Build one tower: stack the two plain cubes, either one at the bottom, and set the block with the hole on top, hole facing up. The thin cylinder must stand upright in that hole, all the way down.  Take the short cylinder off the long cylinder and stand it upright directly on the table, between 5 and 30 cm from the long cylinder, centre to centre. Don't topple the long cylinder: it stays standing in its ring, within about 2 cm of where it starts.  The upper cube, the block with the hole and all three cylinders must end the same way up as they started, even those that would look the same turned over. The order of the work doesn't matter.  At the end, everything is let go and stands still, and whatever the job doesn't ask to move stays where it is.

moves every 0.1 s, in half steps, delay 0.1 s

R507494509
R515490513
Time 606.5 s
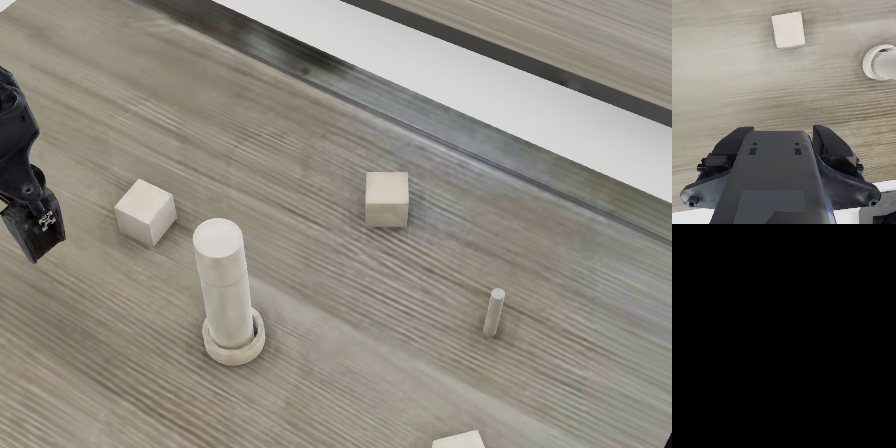C553 R450625344508600501423505563048

R532502532498496504500
R549514551500490506500
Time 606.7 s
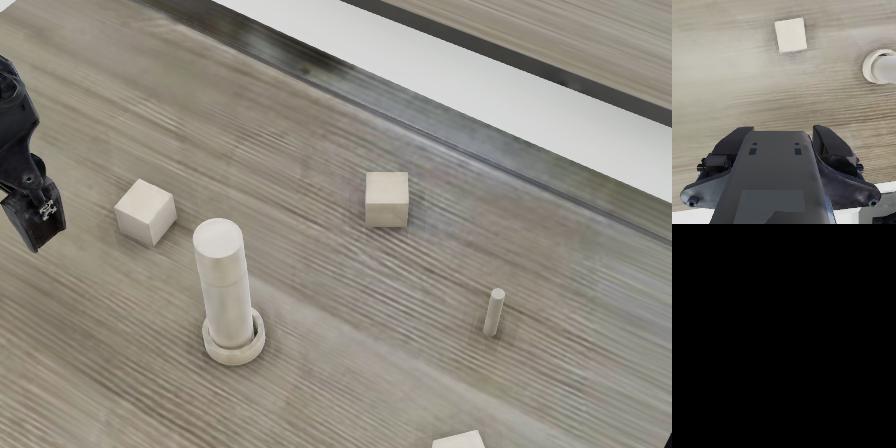C553 R452623348508600504420504560048

R558530554497488508500
R556536556497484512500
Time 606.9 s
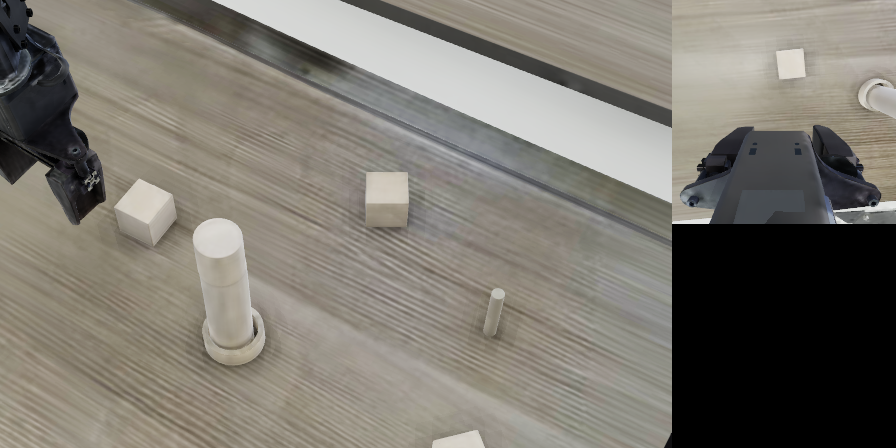C553 R458626353506600503417503556048

R543536543497488510500
R534536530496494506500
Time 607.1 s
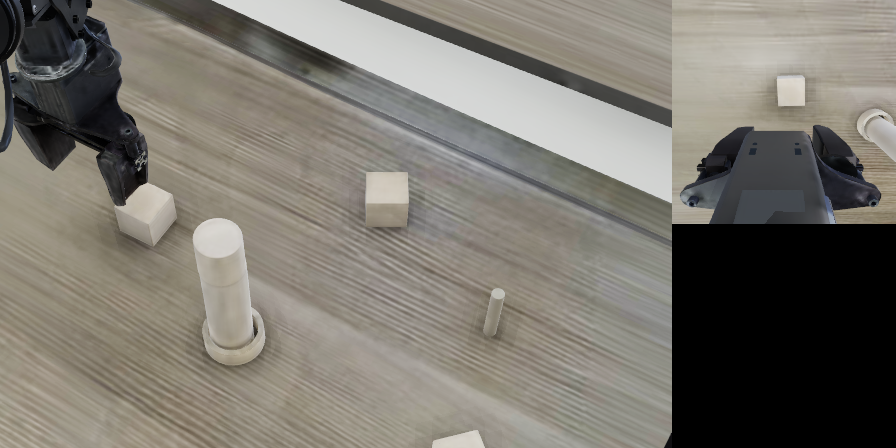C553 R463629358503600502414501551048

R519532517496496506500
R509528511
